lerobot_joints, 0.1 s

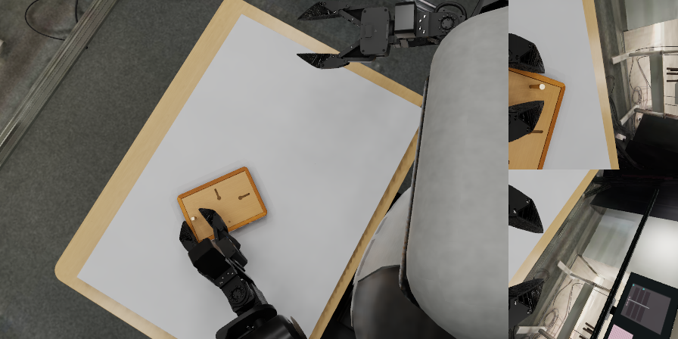R joints 42 -22 -14 -103 -1 -20 24, 332 -309 233, 87 36 -34, 47 -83 31, 60. L joints 15 17 -28 -83 15 3 6, 356 83 47, 75 -33 -57, -35 -93 7, 36. Camera 203 89 1025, 10 -16 -98, -86 -50 0
{"right_j1.pos": 41.6, "right_j2.pos": -21.6, "right_j3.pos": -14.4, "right_j4.pos": -103.4, "right_j5.pos": -1.1, "right_j6.pos": -20.4, "right_j7.pos": 24.4, "right_grip.pos": 65, "left_j1.pos": 14.5, "left_j2.pos": 16.9, "left_j3.pos": -28.4, "left_j4.pos": -83.0, "left_j5.pos": 15.3, "left_j6.pos": 2.9, "left_j7.pos": 6.1, "left_grip.pos": 39}

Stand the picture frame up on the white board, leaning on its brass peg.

{"right_j1.pos": 41.6, "right_j2.pos": -21.6, "right_j3.pos": -14.4, "right_j4.pos": -103.4, "right_j5.pos": -1.0, "right_j6.pos": -20.4, "right_j7.pos": 24.4, "right_grip.pos": 65, "left_j1.pos": 12.7, "left_j2.pos": 17.6, "left_j3.pos": -30.2, "left_j4.pos": -81.2, "left_j5.pos": 16.5, "left_j6.pos": 2.1, "left_j7.pos": 6.9, "left_grip.pos": 33}
